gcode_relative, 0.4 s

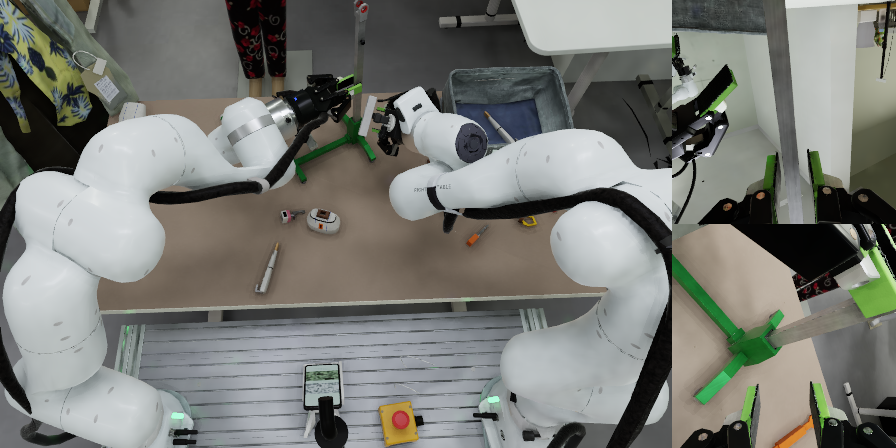R 614 -130 134, 67 39 -63, 74 -27 62, 44. L 656 -68 212, 48 -88 -1, 88 48 -1, 26. Camera -140 -8 1093, 45 -1 -89, -4 -100 -1

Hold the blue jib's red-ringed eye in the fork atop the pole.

T1 G91 G1 X0.0 Y0.0 Z0.0 A0.0 B0.0 C0.0 S44.4
T2 G91 G1 X-17.0 Y41.5 Z14.1 A-0.3 B-0.3 C-0.3 S25.4
